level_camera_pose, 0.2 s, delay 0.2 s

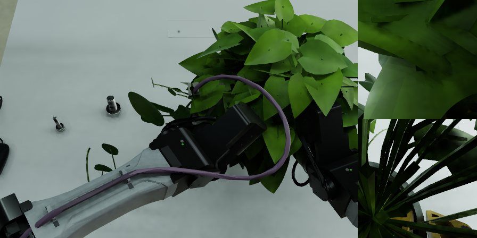R 203 664 366, -8 64 77, 99 11 1, 12. L 57 664 371, 6 61 79, 100 -9 -1, 13. Camera 876, 0 88 48, 100 0 0
R551666341492564577599511501012 L514666343506561579600491499013

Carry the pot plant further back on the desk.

R543666360492563578599513500000 L507667360507562578599489499000
